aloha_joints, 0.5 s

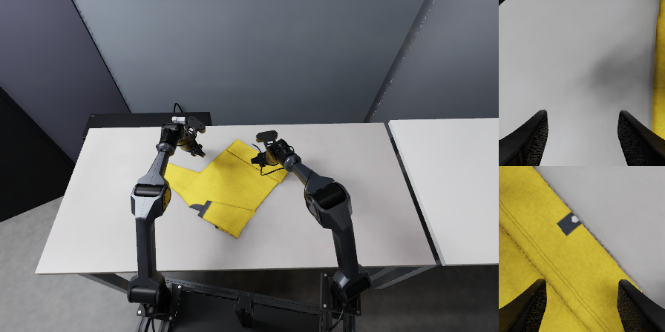R joints 32 125 -97 -10 40 20, 487 -96 88, 45 7 -89, 18 -98 1, 56. L joints -15 140 -126 -5 59 35, 565 215 75, 38 -13 -92, -62 -77 -15, 55. Camera -136 -2 1013, 54 -1 -84, -3 -100 -1
[-0.267, 2.441, -2.194, -0.087, 1.025, 0.615, 0.55, 0.558, 2.183, -1.687, -0.179, 0.705, 0.356, 0.56]

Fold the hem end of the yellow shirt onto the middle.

[0.055, 2.409, -2.132, -0.358, 1.088, 0.995, 0.56, 0.500, 2.298, -1.770, 0.416, 0.599, -0.643, 0.56]
